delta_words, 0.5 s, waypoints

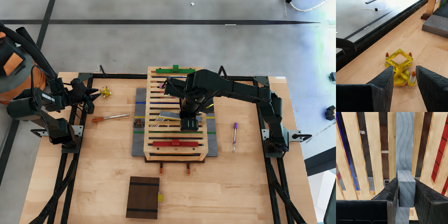R 59 819 359, -20 98 0, -1 0 -100, 14. L -346 988 549, 75 43 50, 55 0 -83, 24. Camera 1047, 0 91 41, 100 0 0

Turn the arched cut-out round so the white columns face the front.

R left 5 down 12 close 3 L right 0 open 1
